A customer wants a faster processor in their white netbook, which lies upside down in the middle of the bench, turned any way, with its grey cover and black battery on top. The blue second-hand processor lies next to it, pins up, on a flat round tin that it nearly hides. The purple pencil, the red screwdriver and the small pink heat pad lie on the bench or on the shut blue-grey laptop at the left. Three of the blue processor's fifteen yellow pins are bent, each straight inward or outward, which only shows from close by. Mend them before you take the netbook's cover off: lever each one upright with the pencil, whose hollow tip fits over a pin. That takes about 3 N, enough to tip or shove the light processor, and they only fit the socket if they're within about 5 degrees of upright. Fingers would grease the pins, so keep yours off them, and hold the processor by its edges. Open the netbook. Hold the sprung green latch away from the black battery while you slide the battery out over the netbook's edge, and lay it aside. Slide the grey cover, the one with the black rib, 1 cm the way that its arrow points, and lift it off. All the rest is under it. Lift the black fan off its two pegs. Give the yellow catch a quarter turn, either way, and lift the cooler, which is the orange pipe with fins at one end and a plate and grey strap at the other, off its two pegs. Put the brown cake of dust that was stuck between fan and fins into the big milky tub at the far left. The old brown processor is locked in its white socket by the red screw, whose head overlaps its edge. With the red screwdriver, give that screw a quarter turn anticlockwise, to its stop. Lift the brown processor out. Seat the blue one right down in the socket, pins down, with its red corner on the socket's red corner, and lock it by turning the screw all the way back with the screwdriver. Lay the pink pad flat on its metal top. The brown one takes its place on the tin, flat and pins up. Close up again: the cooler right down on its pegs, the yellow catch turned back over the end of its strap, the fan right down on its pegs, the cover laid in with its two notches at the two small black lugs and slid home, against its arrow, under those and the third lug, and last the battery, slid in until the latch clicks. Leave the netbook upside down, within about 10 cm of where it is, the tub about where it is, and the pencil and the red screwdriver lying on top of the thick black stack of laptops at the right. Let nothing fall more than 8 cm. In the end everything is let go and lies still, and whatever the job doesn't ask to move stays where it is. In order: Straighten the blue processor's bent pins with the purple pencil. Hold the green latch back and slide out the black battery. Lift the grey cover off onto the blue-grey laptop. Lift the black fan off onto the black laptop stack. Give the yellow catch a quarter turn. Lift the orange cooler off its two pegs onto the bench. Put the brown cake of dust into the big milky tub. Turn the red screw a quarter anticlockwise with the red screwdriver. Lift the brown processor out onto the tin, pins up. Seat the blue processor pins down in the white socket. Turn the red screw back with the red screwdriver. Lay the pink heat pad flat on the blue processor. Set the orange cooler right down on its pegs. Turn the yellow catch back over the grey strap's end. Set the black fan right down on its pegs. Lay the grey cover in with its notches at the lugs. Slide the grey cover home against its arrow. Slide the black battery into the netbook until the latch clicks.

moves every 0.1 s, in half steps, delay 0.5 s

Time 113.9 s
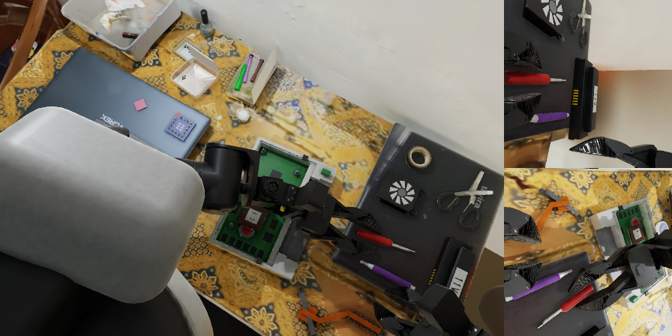C571 R559722260461582542573500569023e542645162 L565731289590528468466500406030e423686313

L494446501
L464442509516518505500
L434454517532536512500
L421474526544546517506
L423486518548552516506
L423494518549554518511
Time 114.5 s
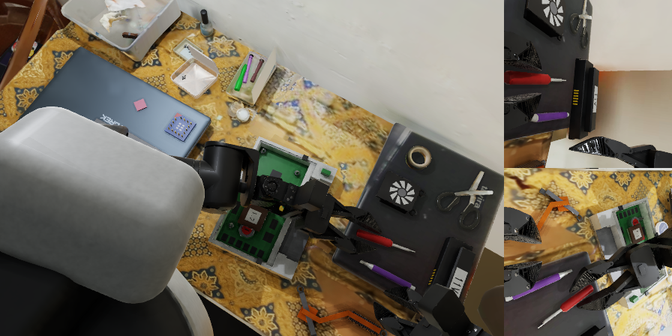C571 R559722260461582542573500569023e542645162 L564728288590529467466500406030e421684317

L422498521549554518508
L424498520551552517512e514434554
L422500521550552520509e519438542
L424498516548554519512
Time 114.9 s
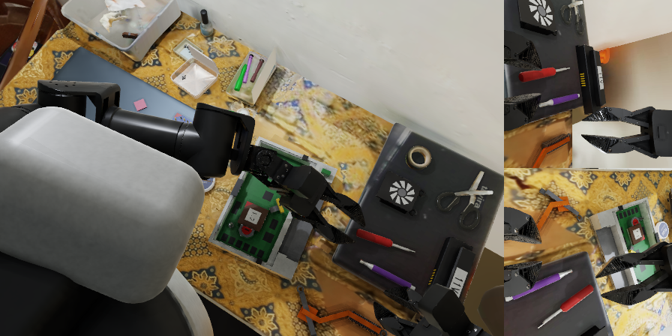C571 R559722260461582542573500569023e542645162 L549723291573549452438518424034e418675332

L426498519549552518509
L421500519550552520512
L422498517549554521509
L422500517548556519509
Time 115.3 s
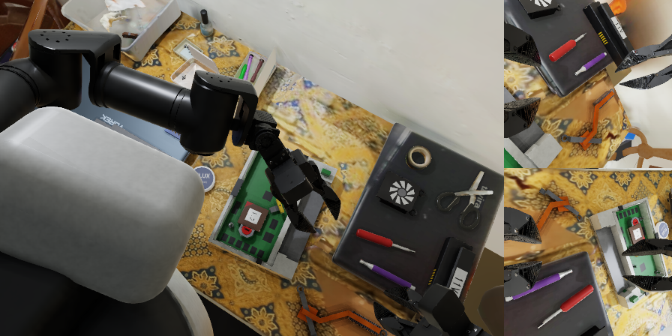C571 R559722260461582542573500569023e542645162 L530723296540578453409527468047e421659346

L422504517548554519506
L429536513538542515500e520486498
L439566509526530510500e505516493
L456572500509514508500
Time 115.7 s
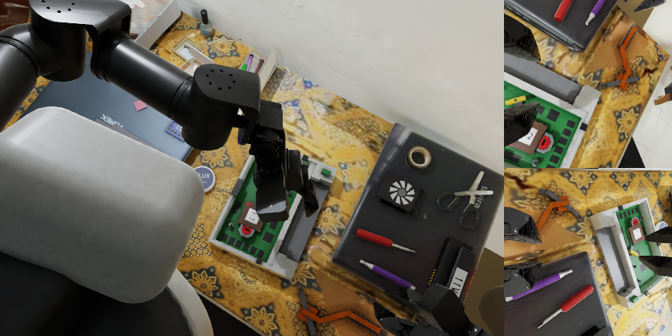C571 R559722260461582542573500569023e542645162 L514723300513596474402517513060e427647351

L478558494500504504500
L497532499
L496512498
hold
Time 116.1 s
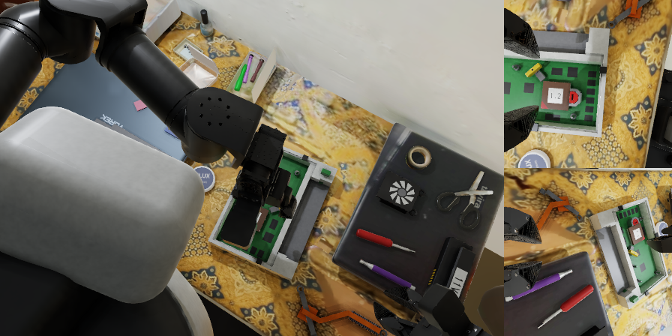C571 R559722260461582542573500569023e542645162 L502729304501600496408502539064e431642351

hold
hold
hold
hold
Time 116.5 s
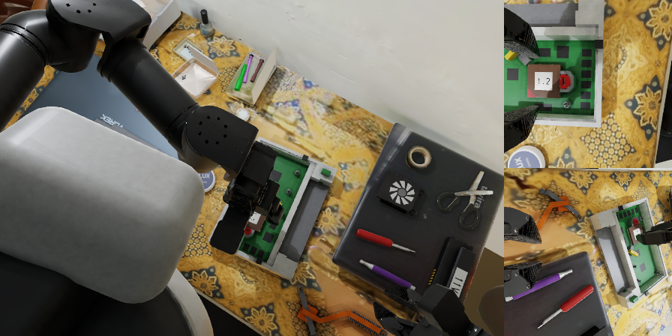C571 R559722260461582542573500569023e542645162 L500737304499600496409500541064e431645350

hold
L502514496
L502530496
L497536499
L497532502
L498518501503500501474
L498508501503500501474
L498502501501500502480
L500502500500500500488
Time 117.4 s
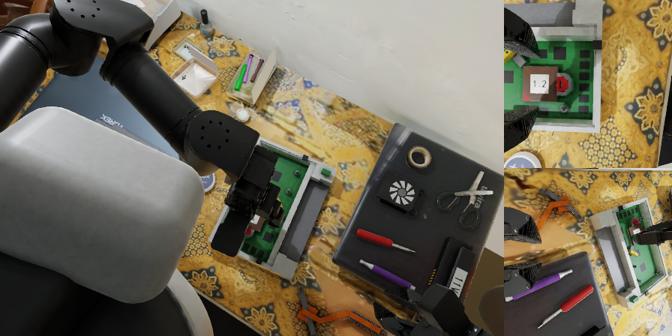C571 R559722260461582542573500569023e542645162 L500742303499600496409501541064e432647349

L500502500500500500488
L500502500500500500488
L500492500
L500484500
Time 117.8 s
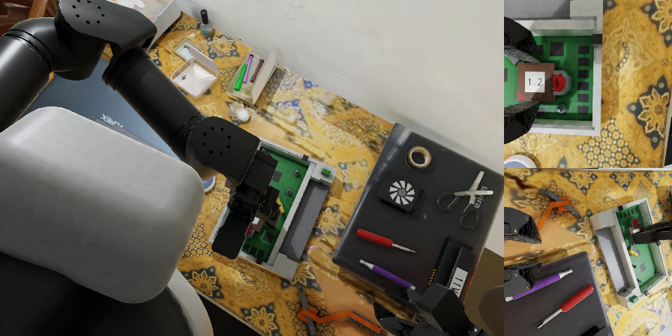C571 R559722260461582542573500569023e542645162 L500743303499600497409500541051e432647349

L500464500
L499448503
R484498516501504513500 L502418512493498495490
R466496533501510527500 L505394525486494492490
R445496554502516545512 L510416534468482479490e399492529
R428494568506522559512 L512448530450474469490e364518519
R423494576506524563517e494570542 L500478532442468471490
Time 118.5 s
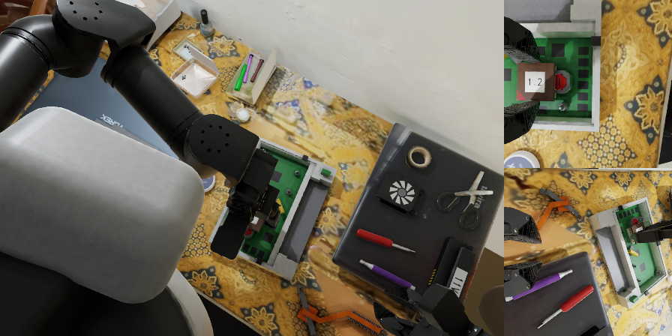C571 R559722260461582542573500569023e543646163 L500738303498600497409500542051e429645350

R419494580504524564511 L501486534444468470490
R418490586505524566514 L499490535444468470490
R419488585508524567510 L498492533442468471490
R418490583508524567515 L499494535442468471490e439544470
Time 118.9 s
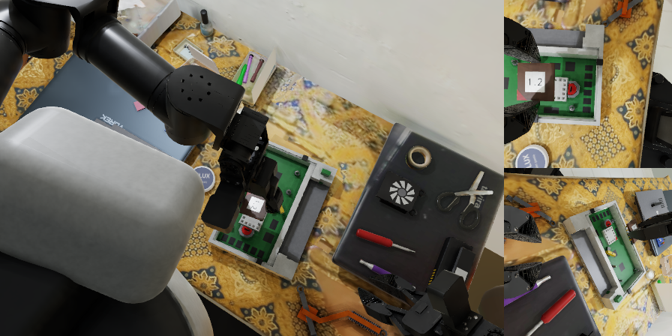C571 R546720272440562550576527559034e544653169 L501721306517594469407526527051e412643354

R417492581505526566511e418588551 L496498534443470472490e460554465
R417492581505526566515e406584553 L498498533443468472490
R420490582506524568510 L500498532442468471490
R432492571503518554508 L500500528445472471490
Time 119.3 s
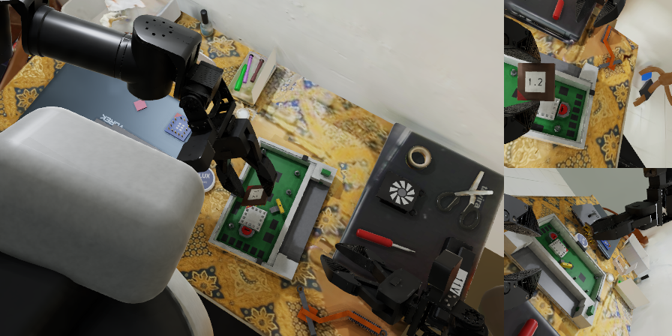C571 R531718287428531563567556549048e538667177 L503717309543570442413550496051e394648352

R442492560503514537500 L500504525450476476490
R462490547502508520500 L502504520462480482490
R470494536501502506500 L502508512475486489490e525550458
R488494520 L502504508487492493490
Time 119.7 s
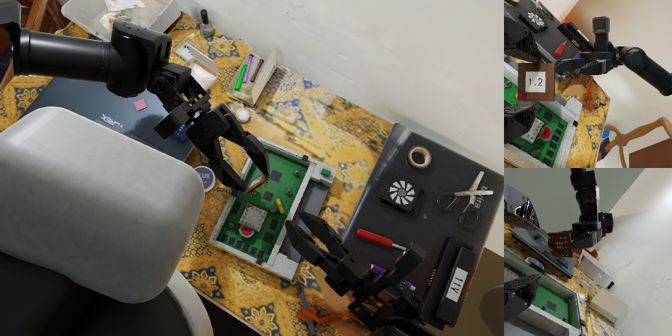C571 R512716305436492577538583541065e522683187 L503713315570524433434557451051e390661344

R495498507 L503502505
L501498506
L500498504
L500498504
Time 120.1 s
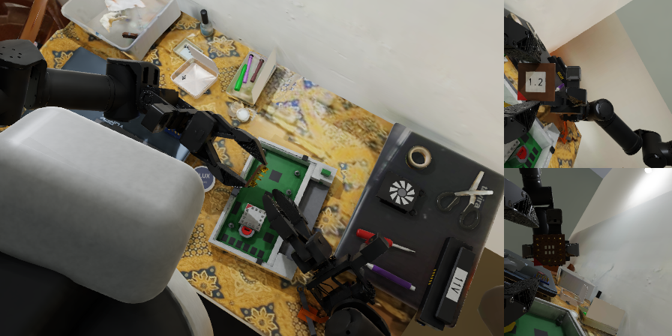C571 R505715313442483579530587540067e513688193 L503713318579499438447551432051e394670338

L500498504
L500500504
L500500504
L500498504
